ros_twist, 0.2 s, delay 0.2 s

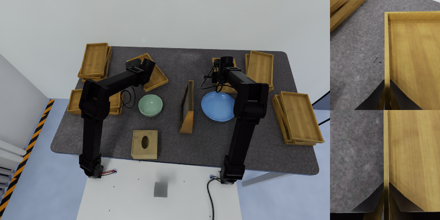R 541 -301 58, 58 0 -81, -1 -100 -1, 5. L 519 170 97, 67 39 -63, 52 -86 1, 5. Camera -135 -31 834, 50 3 -86, 4 -100 -1

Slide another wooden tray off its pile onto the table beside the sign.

right_twist: {linear: {x: -0.003, y: -0.009, z: -0.067}, angular: {x: -0.02, y: -0.02, z: -0.01}}
right_gripper: {position: 0.000}
left_twist: {linear: {x: 0.168, y: -0.200, z: -0.054}, angular: {x: 0.02, y: -0.01, z: -0.90}}
left_gripper: {position: 0.000}
